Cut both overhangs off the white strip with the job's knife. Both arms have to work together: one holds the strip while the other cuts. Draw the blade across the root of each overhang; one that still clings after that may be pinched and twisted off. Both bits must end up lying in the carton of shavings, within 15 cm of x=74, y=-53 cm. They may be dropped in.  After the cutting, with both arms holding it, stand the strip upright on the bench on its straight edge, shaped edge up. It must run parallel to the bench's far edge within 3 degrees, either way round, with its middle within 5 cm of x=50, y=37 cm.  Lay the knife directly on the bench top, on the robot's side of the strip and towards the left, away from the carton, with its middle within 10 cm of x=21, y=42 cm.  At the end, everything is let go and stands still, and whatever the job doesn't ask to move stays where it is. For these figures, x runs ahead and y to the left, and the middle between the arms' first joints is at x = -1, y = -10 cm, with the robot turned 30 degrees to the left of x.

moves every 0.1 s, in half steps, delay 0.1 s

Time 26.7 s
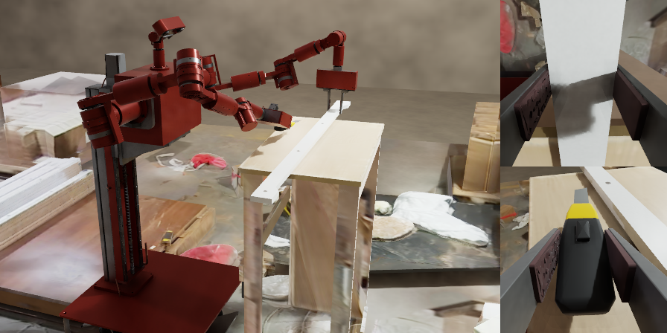C520 R537634732551543575583499444034e463577619 L592644812499600500594501465044e536598828

R539522611
R527524578e519554570
R519524546e513554536
R512532526
R505532513
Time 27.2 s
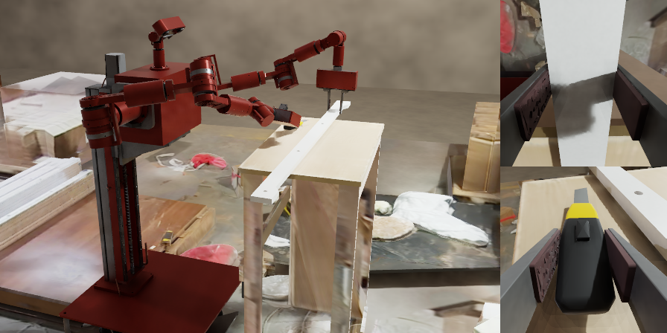C520 R545640750551543574583500444034e469587638 L592644812499600500594501465044e536598828

R502518506500500500523
R498504501502500499523
R500500500500500500516
hold
hold
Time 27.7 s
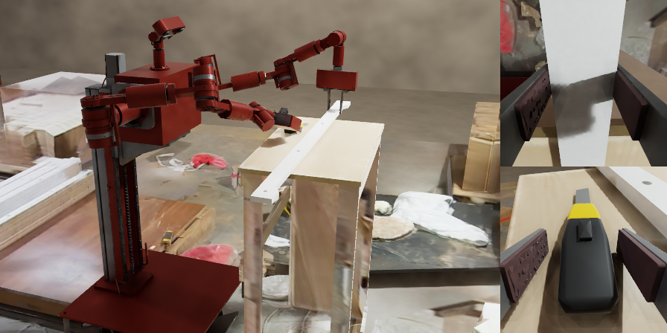C520 R544643751550543575583500444056e470589639 L592644812499600500594501465044e536598828

hold
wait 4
R492482490
R486462480
R481452456496498501524
R478448436491498503524
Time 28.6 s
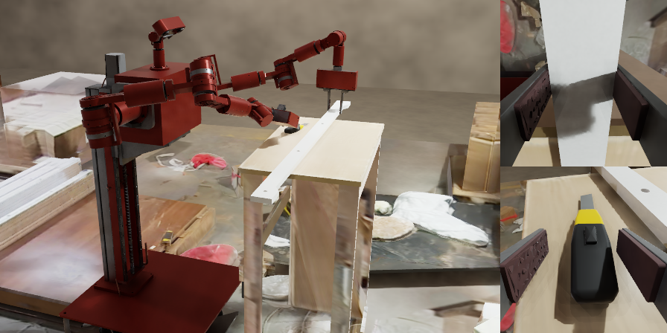C520 R541638748549544575584500445063e468584636 L592644812499600500594501465044e536598828

R482462400480498510509
R480482377471494515500
R480486365468494516500
R479484363466494517500
R477486362466494517500e470468454
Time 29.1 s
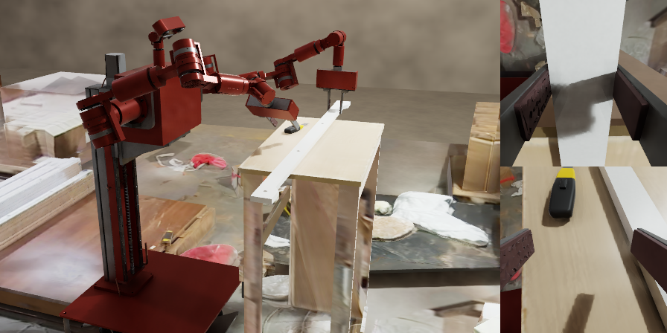C520 R535632719539566564586498450080e461568621 L592644812499600500594501465044e536598828

R477488363468494516500e475478460
R478494361468492516500
R477498363469492516500
R479500363469494516500
R478502361469496516500
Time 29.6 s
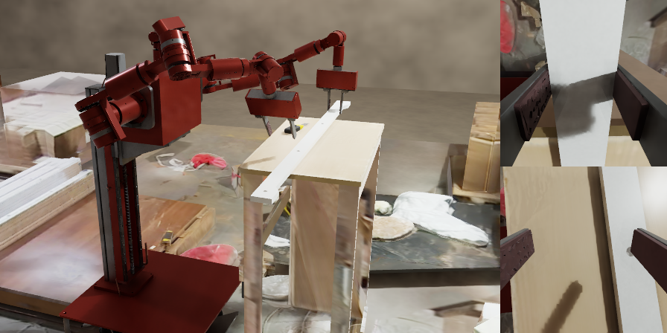C520 R529630681523588542590497457080e455562613 L592644812499600500594501465044e536598828

R479506363471496515500
R479510363471494515500
R479512363471494515500
R480514365471494515500
R482514370475496513500
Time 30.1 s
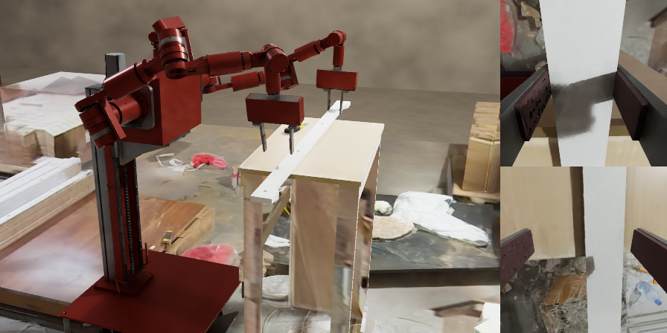C520 R523632639507599514593498464080e453561611 L592644812499600500594501465044e536598828

R481512379477496513500
R485510414483496511500
R492508443488498507500
R496504472492500503500
R498500494
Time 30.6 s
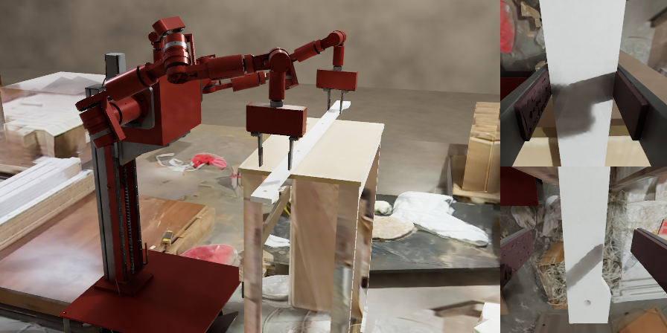C520 R520634618500600500594500466080e455563610 L592644812499600500594501465044e536598828

hold
hold
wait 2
R503516501
R503534503
R501542502500500500486
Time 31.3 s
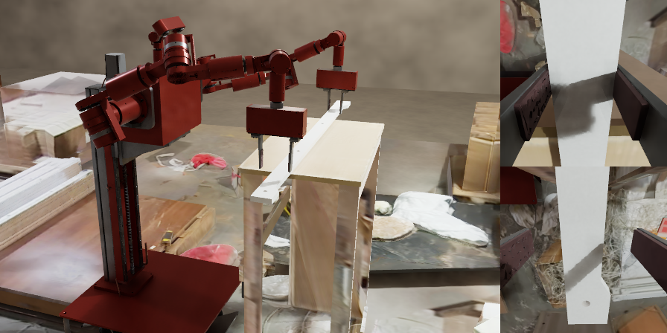C520 R520636619500600499594500466080e455563610 L592644812499600500594501465044e536598828

R500546500500500500486
R500540500500500500495
R500534500
R500518500500500500460
R499504498500500500460
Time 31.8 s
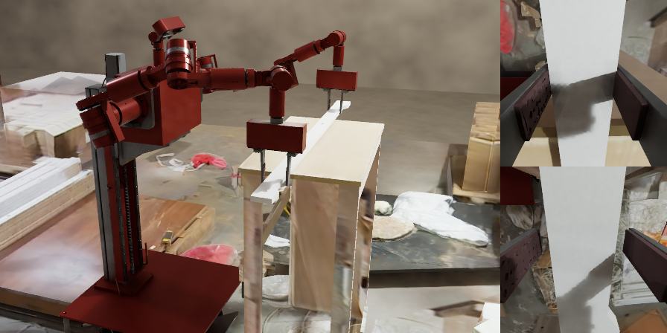C520 R520647619500600499594500466058e455566607 L592644812499600500594501465044e536598828

R500500500500500500460
R500500500500500500460
R502500499500500500460
R500500500500500500460
hold
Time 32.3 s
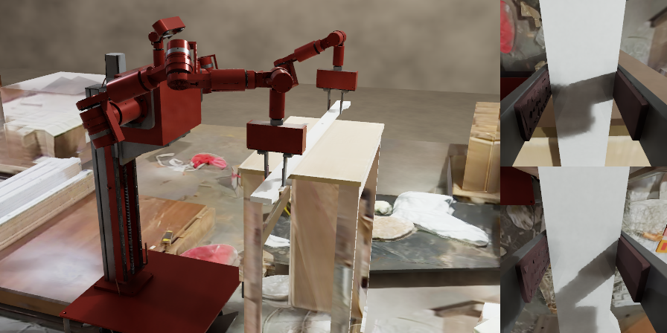C520 R520647619500600499594500466044e455566607 L592644812499600500594501465044e536598828

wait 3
R508492497498500494490 L504492499498498494490
R513484495496500489490 L509484497496498489490
R521478492493500481490 L517478494492500479490
R528476490493500475490 L523476492490500474490
R535480485489500466490 L529484491488500466490
R541486483485500459490 L534490489485500459490
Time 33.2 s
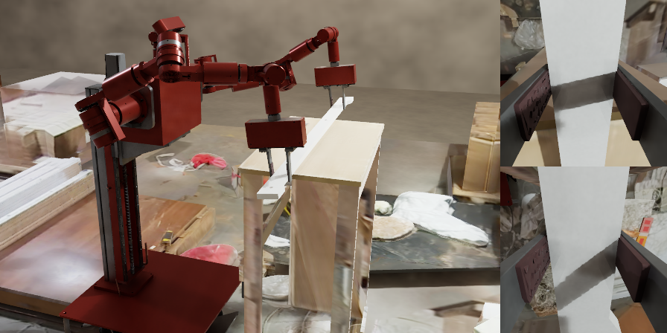C520 R527643616520598492592478466044e448559604 L597638810520598492592478466044e533604839

R544488481483500455490 L534494489484498457490
R546488481483498453490 L534494489483498455490
R546488481483498453490 L534496489483498453490
R546490481483498453490 L534498489483498453490
R545490483483498453490 L535502491483498455490
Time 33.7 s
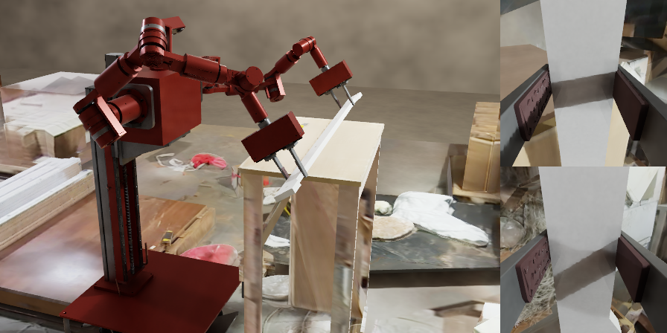C520 R539641611560577479572436473044e440549605 L607637805560577478572436474044e524620856

R539490484482500458490 L533502490485500454490
R522492490488498474490 L518504498490498474490
R526496495487496471490e524518508 L518506498490498474490
R539492485484500457490e543548484 L533498490485500459490
R546490485481498449490 L532508488485500454490
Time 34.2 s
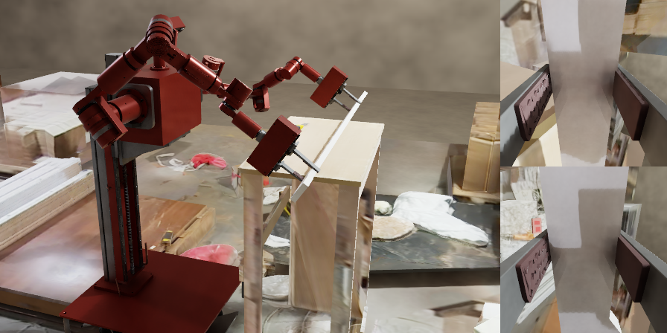C520 R548638608580552471549415482044e444548615 L614636803581551470548414483044e513633866

R543494488480496452490 L532508488483498453490
R536498487483498459490 L528510490485500461490
R530502489486500462490 L524510491487500464490
R523502492489500470490 L520510490489500470490e468586448
R517506494492500477490 L515512490492500477490
